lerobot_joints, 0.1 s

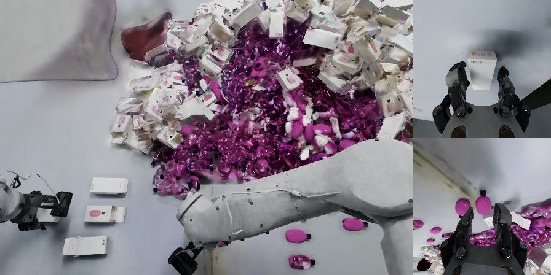R joints 5 -89 -38 -96 -34 -30 49, 261 19 41, 0 0 -100, 65 76 0, 44. L joints 15 -15 21 -81 81 -45 -5, 306 518 22, 1 0 -100, -100 0 -1, 66. Camera 196 16 805, 43 0 -90, 0 -100 0
{"right_j1.pos": 5.0, "right_j2.pos": -89.1, "right_j3.pos": -38.2, "right_j4.pos": -96.3, "right_j5.pos": -34.1, "right_j6.pos": -30.3, "right_j7.pos": 48.8, "right_grip.pos": 37, "left_j1.pos": 14.7, "left_j2.pos": -15.1, "left_j3.pos": 21.0, "left_j4.pos": -81.1, "left_j5.pos": 81.1, "left_j6.pos": -45.1, "left_j7.pos": -4.7, "left_grip.pos": 55}

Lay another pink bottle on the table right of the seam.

{"right_j1.pos": 2.4, "right_j2.pos": -89.9, "right_j3.pos": -39.5, "right_j4.pos": -93.8, "right_j5.pos": -36.1, "right_j6.pos": -29.9, "right_j7.pos": 47.6, "right_grip.pos": 36, "left_j1.pos": 14.8, "left_j2.pos": -15.1, "left_j3.pos": 21.0, "left_j4.pos": -81.1, "left_j5.pos": 81.1, "left_j6.pos": -45.1, "left_j7.pos": -4.7, "left_grip.pos": 56}
